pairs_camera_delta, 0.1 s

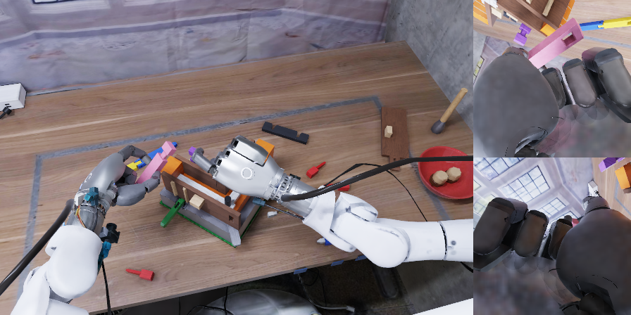R -57 -1 742, -51 -34 79, 58 53 61, 26, tips -31 -139 247, -30 -175 249, -8 -135 151, 11 -139 143, 32 -146 135. L -169 23 759, 62 -4 79, -61 -65 44, 22, tips -20 152 239, -20 181 239, 0 141 147, 18 144 139, 35 150 128. Camera 883, 0 -56 -83

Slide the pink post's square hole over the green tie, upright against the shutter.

R: position x=-6 y=+14 z=-10 rotation rx=+8.5 ry=-2.0 rz=-1.1 grip=+2 thumb thumb_x=+0 thumb_y=-1 thumb_z=+0 index index_x=+0 index_y=+0 index_z=+0 middle middle_x=+0 middle_y=+0 middle_z=+0 | L: position x=-1 y=-2 z=+0 rotation rx=+0.0 ry=-0.3 rz=-0.1 grip=-22 thumb thumb_x=+0 thumb_y=+0 thumb_z=+0 index index_x=+0 index_y=+1 index_z=+0 ring ring_x=+0 ring_y=+0 ring_z=+0
